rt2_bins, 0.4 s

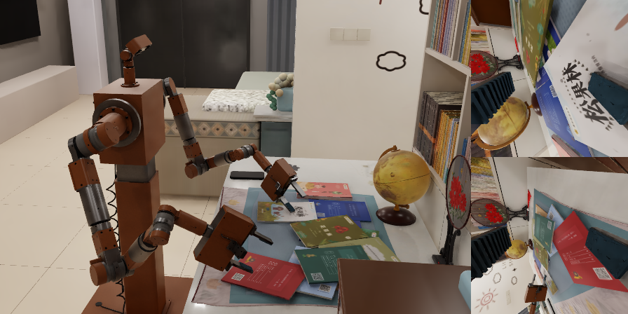R 516 -539 161, 79 29 -54, -51 -18 -84, 88. L 621 31 61, 65 -54 -53, -40 34 -85, 88. Base. Head 0 52. Camera 603 -1718 877, -12 93 -34, 99 12 0

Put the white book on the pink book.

0 128 128 128 128 128 128 0 112 132 128 128 127 128 0 128 128 128 128 128
